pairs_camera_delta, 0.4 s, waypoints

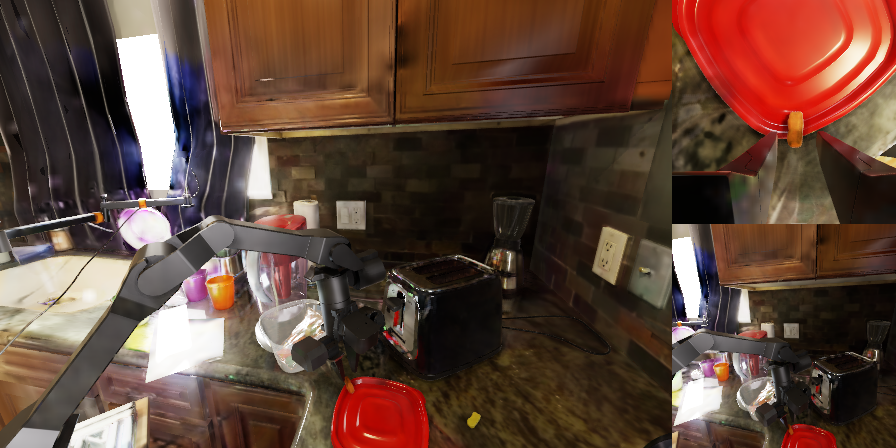R 21 276 512, 16 98 11, -77 19 -61, 26. Camera 449, -3 -96 -26

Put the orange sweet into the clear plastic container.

position x=+1 y=+20 z=+5 rotation rx=-0.2 ry=+3.0 rz=+1.0 grip=+1
